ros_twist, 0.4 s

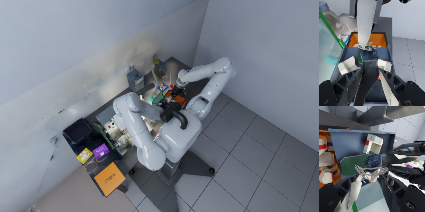R 282 -273 198, 11 53 -84, -16 84 51, 36. L 247 -209 181, 15 -71 -69, -98 -20 -1, 34. Camera -181 348 1260, 38 -41 -83, -72 -69 1

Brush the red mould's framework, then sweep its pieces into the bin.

right_twist: {linear: {x: 0.000, y: 0.000, z: 0.000}, angular: {x: 0.00, y: 0.00, z: 0.00}}
right_gripper: {position: 0.025}
left_twist: {linear: {x: 0.037, y: 0.006, z: 0.004}, angular: {x: 0.00, y: 0.00, z: 0.00}}
left_gripper: {position: 0.031}
